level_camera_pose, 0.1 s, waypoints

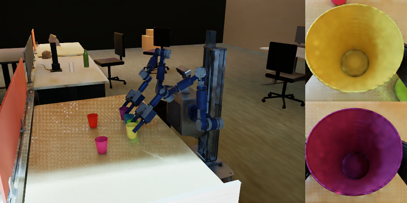R -210 771 1905, -60 70 -38, -54 0 84, 75. L -129 762 1595, -65 70 -31, -44 0 90, 74. Base. Camera 854, 0 34 94, 100 0 0
R447693726440570462446500584075 L468690649435570469456500590074 B500500500

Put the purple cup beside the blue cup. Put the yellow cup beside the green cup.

R448693726440570461446500584052 L469691649435570470458500591051 B500500501
